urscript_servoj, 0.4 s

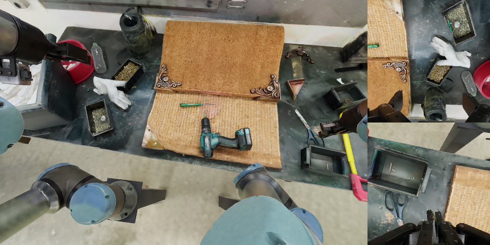R joints 41 -114 128 -105 -89 -55, 306 -444 200, 1 2 -100, -13 99 2, 6. L joints 72 -127 112 -104 -82 -15, 373 362 429, 48 0 -88, 1 100 0, 87. Camera 72 1 767, 38 9 -92, 11 -99 -5
servoj([0.7178, -1.9833, 2.2415, -1.8345, -1.5561, -0.9658]) # right
rq_move(237) # right
servoj([1.2524, -2.2158, 1.9608, -1.8112, -1.4324, -0.2585]) # left
rq_move(1) # left

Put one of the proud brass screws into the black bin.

servoj([0.4310, -1.9516, 2.3408, -1.9728, -1.5757, -0.9906]) # right
rq_move(255) # right
